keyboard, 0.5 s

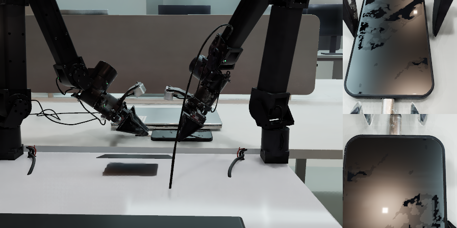R 26 279 1052, -54 84 -1, 2 2 100, 87. L -74 273 1059, 82 58 -1, 0 -1 -100, 36. Camera 292, 0 21 98, 100 0 0

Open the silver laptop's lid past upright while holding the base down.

R> d19 r31 w11 j3 x17 L> d8 r24 w13 i15 e1 j7 z16
